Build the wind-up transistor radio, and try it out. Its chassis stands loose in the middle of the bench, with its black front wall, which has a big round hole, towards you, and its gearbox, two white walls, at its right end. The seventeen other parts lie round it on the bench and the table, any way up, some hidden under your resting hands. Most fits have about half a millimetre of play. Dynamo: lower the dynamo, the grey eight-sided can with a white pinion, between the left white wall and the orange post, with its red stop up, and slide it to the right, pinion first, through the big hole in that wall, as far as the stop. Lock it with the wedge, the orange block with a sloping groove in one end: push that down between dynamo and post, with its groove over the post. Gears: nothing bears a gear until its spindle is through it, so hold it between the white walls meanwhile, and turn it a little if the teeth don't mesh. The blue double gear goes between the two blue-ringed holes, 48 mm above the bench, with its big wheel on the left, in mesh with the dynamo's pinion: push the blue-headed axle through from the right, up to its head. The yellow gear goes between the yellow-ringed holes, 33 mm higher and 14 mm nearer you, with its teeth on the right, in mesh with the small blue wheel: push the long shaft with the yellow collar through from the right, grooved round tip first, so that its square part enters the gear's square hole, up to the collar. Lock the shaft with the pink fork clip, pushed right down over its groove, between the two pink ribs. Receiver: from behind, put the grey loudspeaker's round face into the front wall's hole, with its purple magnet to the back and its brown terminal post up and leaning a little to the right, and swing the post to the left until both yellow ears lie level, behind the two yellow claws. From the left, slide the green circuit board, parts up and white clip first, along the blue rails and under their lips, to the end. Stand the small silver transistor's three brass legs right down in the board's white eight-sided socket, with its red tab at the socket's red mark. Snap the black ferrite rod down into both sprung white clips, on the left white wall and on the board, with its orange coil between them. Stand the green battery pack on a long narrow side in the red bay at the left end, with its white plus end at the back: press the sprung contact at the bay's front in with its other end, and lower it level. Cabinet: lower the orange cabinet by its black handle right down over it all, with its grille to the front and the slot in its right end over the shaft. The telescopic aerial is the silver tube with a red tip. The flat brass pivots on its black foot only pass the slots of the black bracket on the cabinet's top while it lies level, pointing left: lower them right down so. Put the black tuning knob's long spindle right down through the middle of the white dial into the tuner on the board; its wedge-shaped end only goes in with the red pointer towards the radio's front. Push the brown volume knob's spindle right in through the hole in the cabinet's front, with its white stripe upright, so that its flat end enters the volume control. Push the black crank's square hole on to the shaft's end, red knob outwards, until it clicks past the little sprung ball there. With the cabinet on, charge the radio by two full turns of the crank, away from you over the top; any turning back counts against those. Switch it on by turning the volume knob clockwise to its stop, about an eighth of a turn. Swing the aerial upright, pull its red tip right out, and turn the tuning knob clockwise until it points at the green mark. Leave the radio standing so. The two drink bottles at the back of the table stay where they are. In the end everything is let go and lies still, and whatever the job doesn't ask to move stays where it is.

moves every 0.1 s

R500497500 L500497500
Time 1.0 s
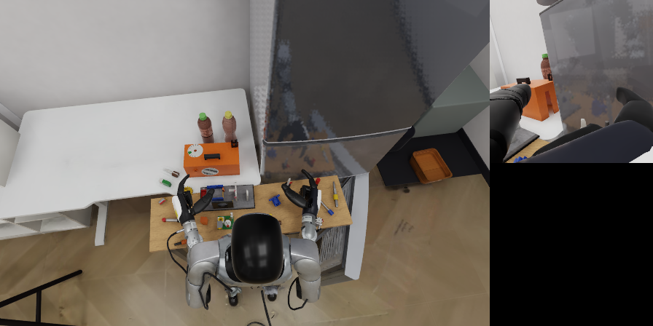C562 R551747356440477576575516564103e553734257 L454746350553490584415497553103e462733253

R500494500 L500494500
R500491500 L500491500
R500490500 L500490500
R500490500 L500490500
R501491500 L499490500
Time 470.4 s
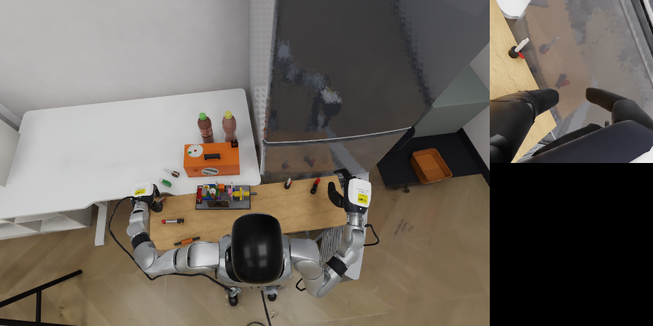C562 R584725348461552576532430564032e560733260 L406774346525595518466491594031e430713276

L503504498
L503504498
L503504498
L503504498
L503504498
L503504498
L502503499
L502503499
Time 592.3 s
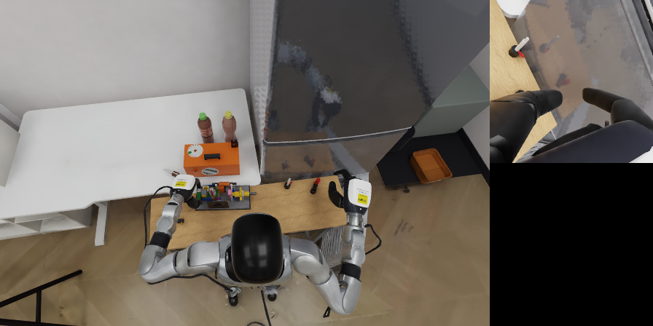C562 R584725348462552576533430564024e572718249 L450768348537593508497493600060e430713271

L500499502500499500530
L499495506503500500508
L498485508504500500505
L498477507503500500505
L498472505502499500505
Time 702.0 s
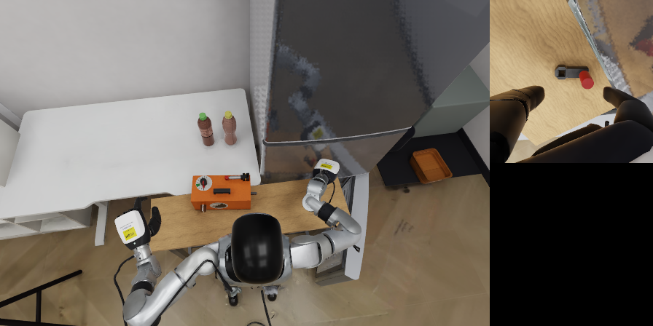C562 R578756360503600504539495592073e582710298 L417725322516549586447431549035e437685242

L506501502498503501500
L506500504499504501500
L505500503499503501500
L504500500
L502501497
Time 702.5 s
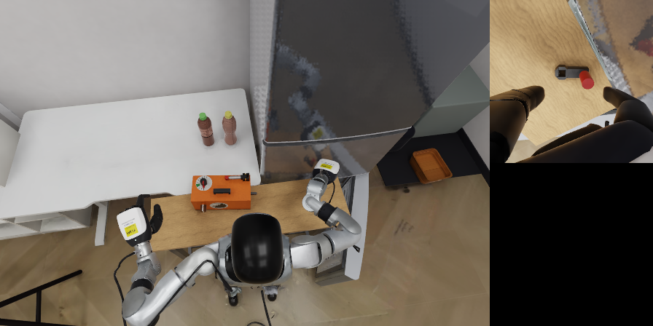C562 R578757360503600504539496592073e582710298 L418725325518549585449431551035e437685243

L502501497
L502502497
L502502497
L502501497
L501501498
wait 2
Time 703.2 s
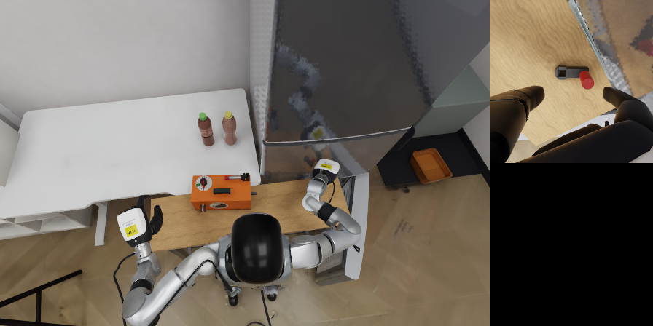C562 R578757360503600504539496592073e582710298 L419725324519550584450431552035e437684242

hold
hold
R499509500
R499517500499500501500
R500522501
R501521502499499502500
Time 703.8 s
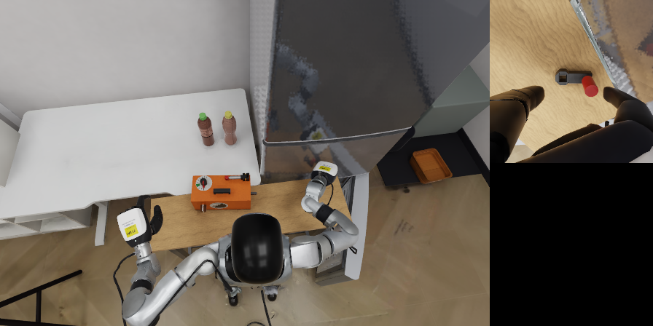C562 R578762360502600503539497592073e581713297 L419725324519550584450431552035e437684242

R500521501
R500519501499499502500
R499515501
R499512501
R499511501
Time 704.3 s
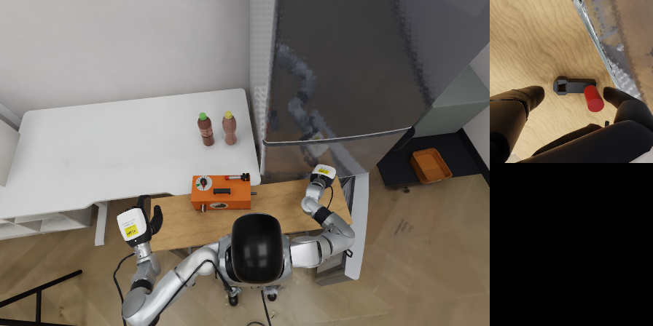C562 R578769360500600501538499592073e579717296 L419725324519550585450431552035e437684242

R499510500
R499509500
R500509500
R500509501
R501508500
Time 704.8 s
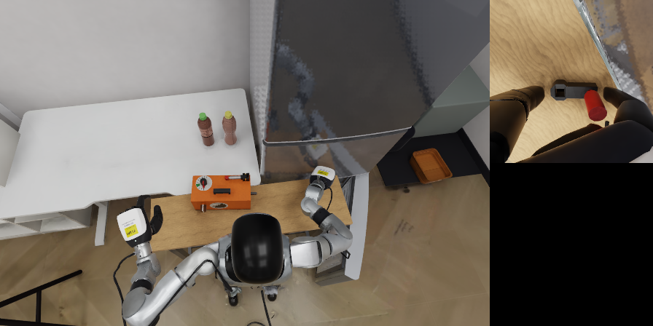C562 R578773360500600502539498592073e578719296 L419725324519550585450431552035e437684242

R500505500
R499503500
R497502500
R497501500
R498501500
R498501500
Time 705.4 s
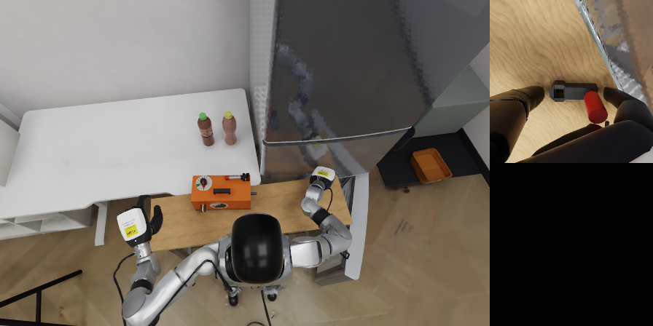C562 R578774360500600502539499592073e578719295 L419725324519550585450431552035e437684242

hold
hold
hold
R499500500500500500460
R499500500500500500460
